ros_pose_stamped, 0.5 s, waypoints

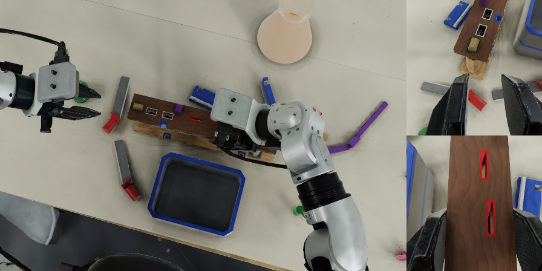R 336 -18 82, 2 70 -71, 100 -3 -1, 44. L 313 179 142, 18 -74 -65, -97 -26 2, 24. Camera 102 -44 918, 25 6 -97, 22 -98 0
right_pose: {position: {x: 0.3356, y: -0.0178, z: 0.0824}, orientation: {x: -0.666, y: -0.643, z: -0.268, w: 0.266}}
right_gripper: {position: 0.0437}
left_pose: {position: {x: 0.3131, y: 0.1791, z: 0.1423}, orientation: {x: 0.721, y: -0.551, z: 0.328, w: 0.263}}
left_gripper: {position: 0.0237}

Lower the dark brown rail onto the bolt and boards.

right_pose: {position: {x: 0.3364, y: -0.0177, z: 0.0686}, orientation: {x: -0.665, y: -0.644, z: -0.267, w: 0.265}}
right_gripper: {position: 0.0000}
left_pose: {position: {x: 0.3131, y: 0.1790, z: 0.1422}, orientation: {x: 0.721, y: -0.550, z: 0.328, w: 0.263}}
left_gripper: {position: 0.0245}
